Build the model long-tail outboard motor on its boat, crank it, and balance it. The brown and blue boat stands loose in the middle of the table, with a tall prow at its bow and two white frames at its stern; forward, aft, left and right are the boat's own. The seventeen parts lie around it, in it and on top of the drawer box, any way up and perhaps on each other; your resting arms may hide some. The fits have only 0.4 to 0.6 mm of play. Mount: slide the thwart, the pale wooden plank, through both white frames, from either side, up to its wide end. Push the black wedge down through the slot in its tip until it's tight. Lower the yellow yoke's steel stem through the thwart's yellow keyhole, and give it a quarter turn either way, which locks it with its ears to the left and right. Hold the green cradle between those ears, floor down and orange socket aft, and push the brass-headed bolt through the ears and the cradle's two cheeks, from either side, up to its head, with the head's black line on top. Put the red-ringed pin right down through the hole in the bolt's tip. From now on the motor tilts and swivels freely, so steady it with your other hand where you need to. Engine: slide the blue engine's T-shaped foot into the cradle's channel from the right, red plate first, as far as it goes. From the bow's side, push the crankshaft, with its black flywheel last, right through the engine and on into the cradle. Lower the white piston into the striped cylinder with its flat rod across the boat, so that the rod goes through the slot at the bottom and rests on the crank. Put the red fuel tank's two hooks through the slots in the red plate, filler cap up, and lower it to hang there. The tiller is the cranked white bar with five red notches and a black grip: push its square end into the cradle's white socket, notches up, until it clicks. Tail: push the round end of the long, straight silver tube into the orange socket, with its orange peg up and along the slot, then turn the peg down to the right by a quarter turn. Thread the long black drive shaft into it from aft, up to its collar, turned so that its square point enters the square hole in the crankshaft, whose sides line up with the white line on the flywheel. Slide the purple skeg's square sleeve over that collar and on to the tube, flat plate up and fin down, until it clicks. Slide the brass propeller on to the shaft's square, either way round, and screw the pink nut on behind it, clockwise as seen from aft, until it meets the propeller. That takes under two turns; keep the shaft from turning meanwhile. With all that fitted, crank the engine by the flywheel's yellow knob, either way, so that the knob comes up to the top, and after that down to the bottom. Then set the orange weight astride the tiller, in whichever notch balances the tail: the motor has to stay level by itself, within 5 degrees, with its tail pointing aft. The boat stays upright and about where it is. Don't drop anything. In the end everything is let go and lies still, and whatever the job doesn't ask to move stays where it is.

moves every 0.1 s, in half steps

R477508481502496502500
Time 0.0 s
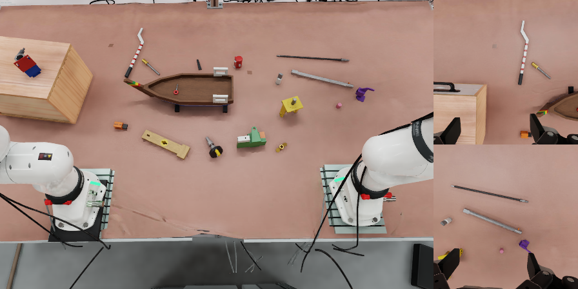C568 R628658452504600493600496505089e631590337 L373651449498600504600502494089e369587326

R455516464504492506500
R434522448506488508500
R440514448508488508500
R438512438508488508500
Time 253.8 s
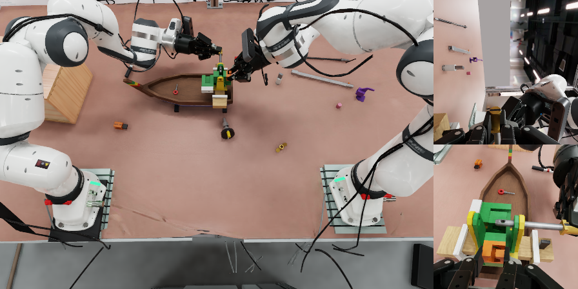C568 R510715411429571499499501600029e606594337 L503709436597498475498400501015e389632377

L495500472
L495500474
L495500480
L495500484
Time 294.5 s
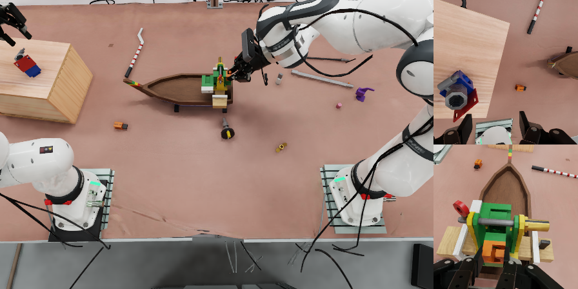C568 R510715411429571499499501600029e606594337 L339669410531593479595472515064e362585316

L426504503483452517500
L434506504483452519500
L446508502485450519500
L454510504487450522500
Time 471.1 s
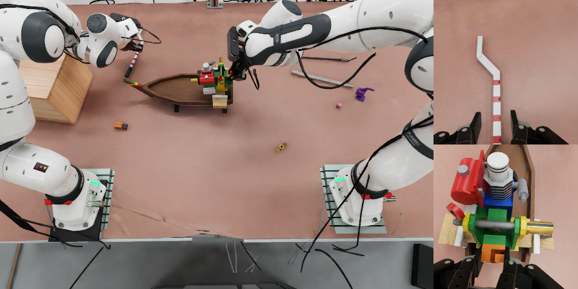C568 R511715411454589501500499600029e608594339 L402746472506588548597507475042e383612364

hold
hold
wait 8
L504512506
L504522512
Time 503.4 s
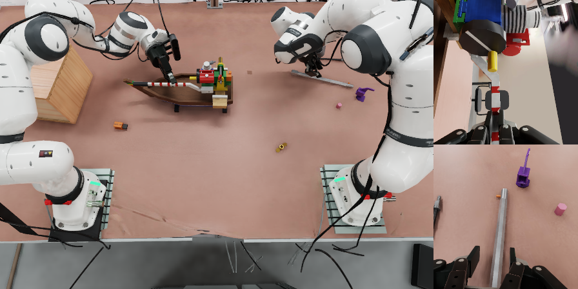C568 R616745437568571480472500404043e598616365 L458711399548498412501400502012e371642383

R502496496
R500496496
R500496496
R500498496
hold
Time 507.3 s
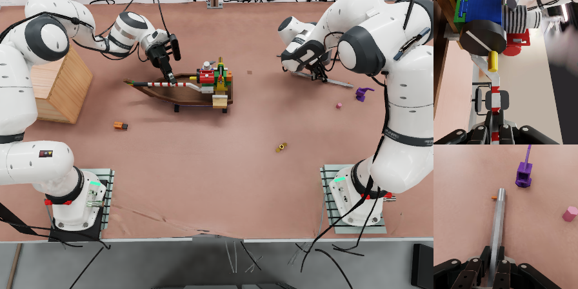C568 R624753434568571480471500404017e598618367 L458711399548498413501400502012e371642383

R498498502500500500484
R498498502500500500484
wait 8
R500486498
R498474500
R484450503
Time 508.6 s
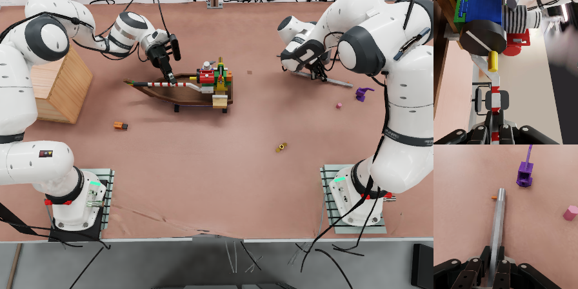C568 R624753435568571480471500404017e598617366 L458712399548498413501400502012e371642383

R470428505
R450404504496498504490
R436388504494494508490
R436390488487488520490
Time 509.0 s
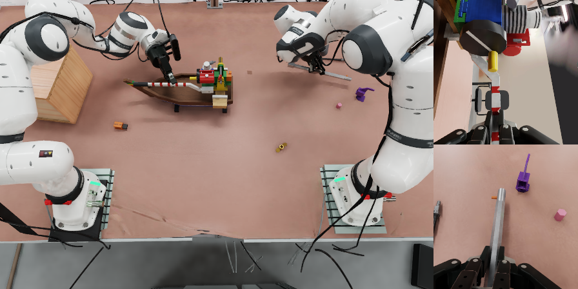C568 R617741437567572480472499404017e599613363 L458712399548498413501400502012e371642383

R445396474481484531490
R459410461477480539490
R474420451473478541490
R482430443472476543490
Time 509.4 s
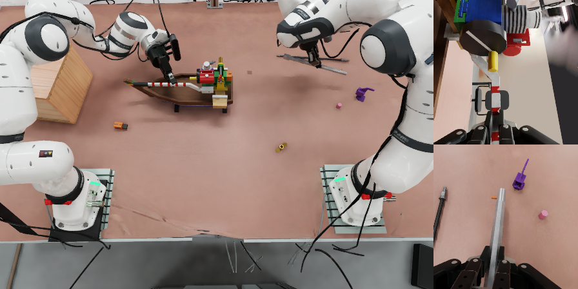C568 R608729435555580477483484403017e604605357 L458712399548498413501400502012e371642383

R482436441474474543490
R480440443476472543490
R478440443478470543490
R476442445480470543490
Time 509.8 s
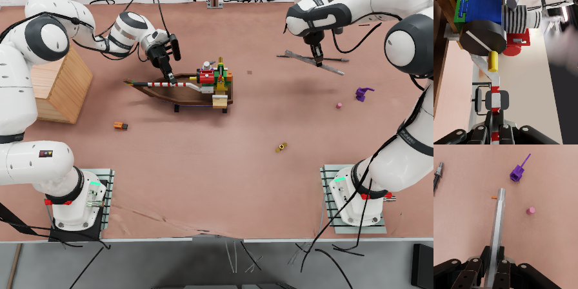C568 R604720429540588473502470405016e611598350 L458712399548498413501400502012e371642383

R476444447482468543490
R476448449483466541490
R476450449485466541490
R476454451487464542490
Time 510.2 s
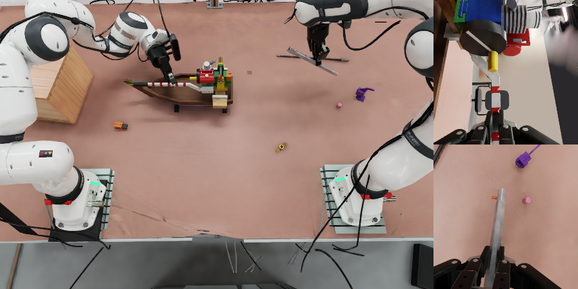C568 R599713425525592471524465410016e617594344 L458711399548498413501400502012e371642383

R476456453487464540490
R476458455489462540490
R473460457489462540490
R473464459491462538490
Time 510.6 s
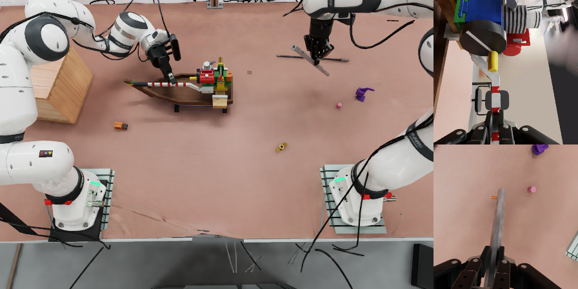C568 R595708421513594468545466418016e620591340 L458711399548498413501400502012e371642383

R473466461493460538490
R475470463493460538490
R475472465493460538490
R475476467493460538490
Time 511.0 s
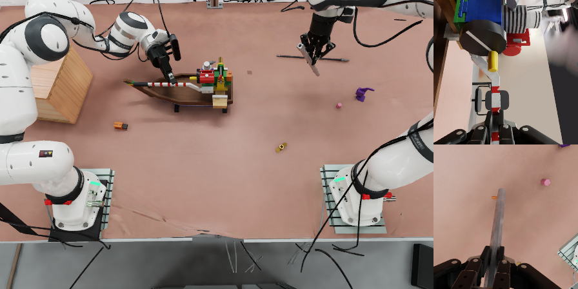C568 R589704418500594465569475433016e622590337 L458711399548498413501400502012e371642383

R475480469495460538490
R473482473495460538490
R473484473495460538490
R473486475495462538490
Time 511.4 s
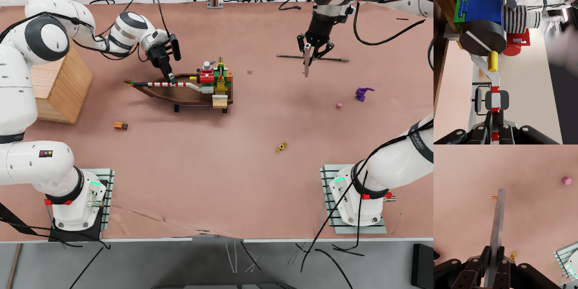C568 R584702415490592462585488449016e622590337 L458711399548498413501400502012e371642383

R475488479495462540490
R475492483495464540490
R474496487493464540490
R472502491493466542490
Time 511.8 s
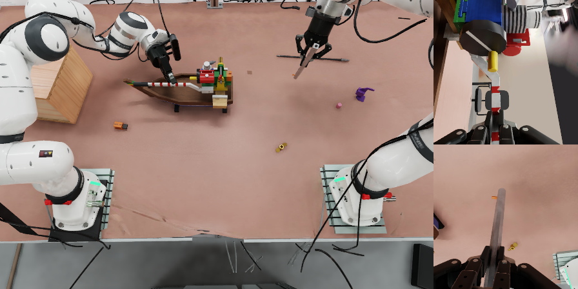C568 R580701412480588457594504465016e623590337 L458711399548498413501400502012e371642383

R472506497493466542490
R470510501492468544490
R470512505492470544490
R470512505492472546490
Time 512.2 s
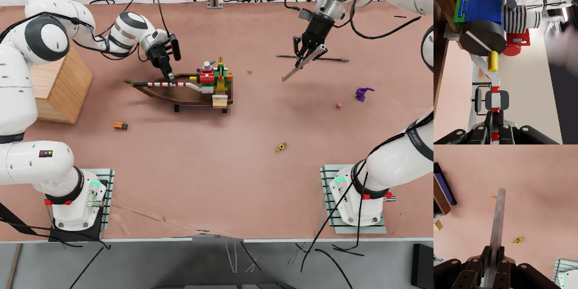C568 R575701411467580450595527482016e622592342 L458711399548498413501400502012e371642383

R472512507492472546490
R472514507492474548490
R472514507492476550490
R472514507492478550490
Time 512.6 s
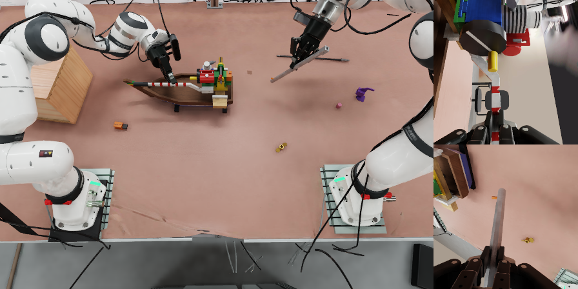C568 R570703410456569443587550494016e621596349 L458711399548498413501400502012e371642383

R474516507492480550490
R474516507492482552490
R474516509492484552490
R474516509492486552490
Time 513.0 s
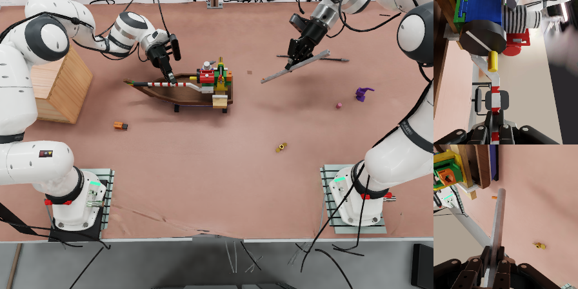C568 R566704410447556437573568499016e621600357 L458711399548498413501400502012e371642383

R474516509494488554490
R474516509494490554490
R474516507494490554490
R474518507494492554490
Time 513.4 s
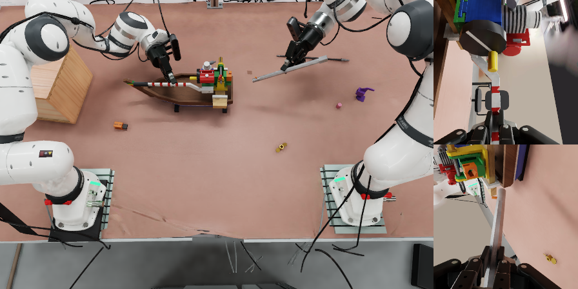C568 R562707410437537432549587502016e622608366 L458711399548498413501400502012e371642383

R474518507494494556490
R474518507494496556490
R476518507494498556490
R472520509494498556490
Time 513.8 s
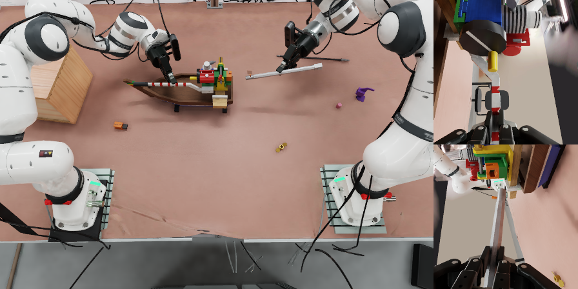C568 R558709410431520430526597501016e623616374 L458711399548498413501400502012e371642383

R470520509494500554490
R478516507495500540490
R480516507497500524490
R482512505498500514490
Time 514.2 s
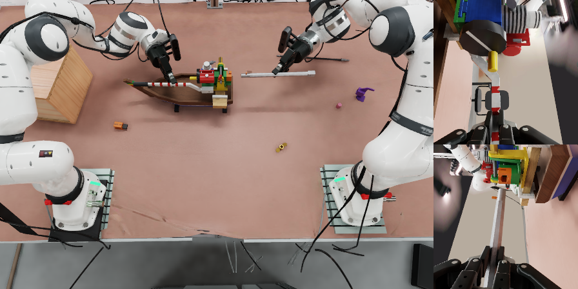C568 R553712411429503430504600500016e624626381 L458711399549498413501400502012e371642383

R482506505498500508490
R482504501
R482506501
R482512499
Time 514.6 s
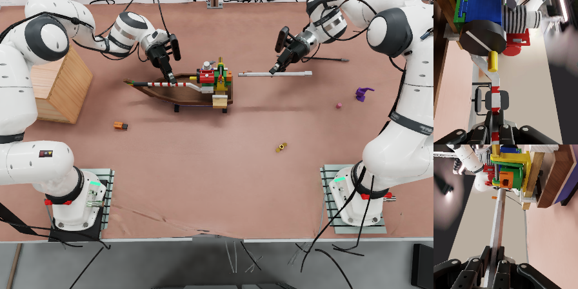C568 R551712411429501430501600501016e624628382 L458711399549498413501400502012e371642383

R482516499
R486516500
R490514502
R492514502
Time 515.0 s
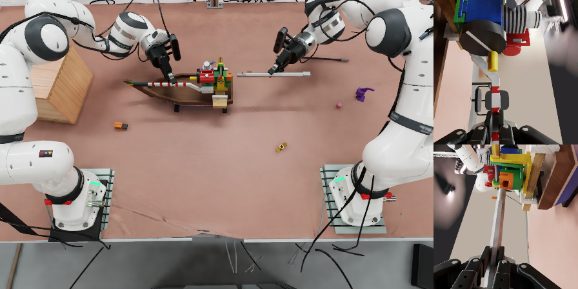C568 R550713411429500429500600500016e624629382 L458711399549498413501400502012e371642383

R494512502
R494512500
R494512500
R494510500
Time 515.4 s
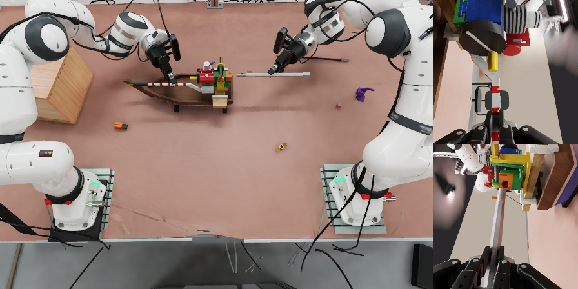C568 R550713411429500430500600500016e624629383 L458711399549498413501400502012e371642383

R494510500
R496506502
R496502502
hold
